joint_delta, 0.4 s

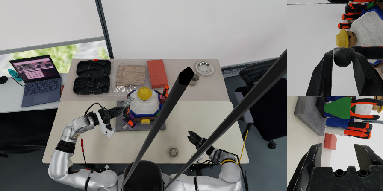R joints -24 -113 68 2 -31 -41 -59, 232 -237 152, 71 66 -24, 18 16 97, 45. L joints -68 93 -41 -1 -22 -44 -35, 294 95 327, 47 -85 -26, -10 24 -97, 20. Camera -2 0 981, 49 -1 -87, -1 -100 0

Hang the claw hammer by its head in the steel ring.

R510504523503520531473499 L577536543380547749662480
